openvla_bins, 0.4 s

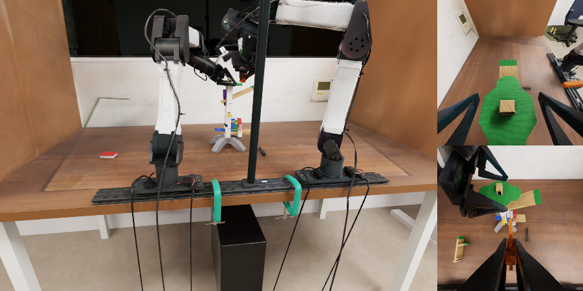R 87 -247 827, -9 43 90, 99 -4 12, 13. L 53 -262 949, 85 44 29, 12 36 -92, 94. Camera 378, 0 -93 -36

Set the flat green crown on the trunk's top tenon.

128 128 128 128 128 128 1 127 128 128 128 128 127 242
